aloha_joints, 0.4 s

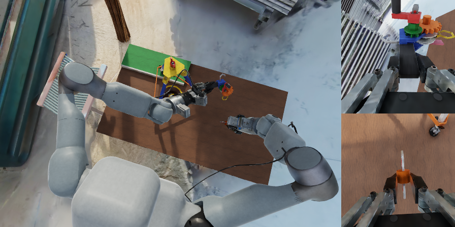R joints -122 -46 37 93 52 17 -24, 443 -288 299, 12 40 -91, 98 8 17, 22. L joints -24 -66 89 -106 -50 21 -39, 556 -150 462, 74 -61 -29, -57 -32 -76, 24. Camera 115 -83 1541, 23 7 -97, 30 -95 0
[-0.421, -1.157, 1.546, -1.842, -0.880, 0.369, -0.689, 0.24, -2.130, -0.810, 0.646, 1.631, 0.904, 0.298, -0.420, 0.21]

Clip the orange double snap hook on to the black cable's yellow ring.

[-0.421, -1.157, 1.546, -1.842, -0.880, 0.369, -0.689, 0.00, -1.997, -0.643, 0.624, 1.702, 1.010, 0.298, -0.398, 0.00]
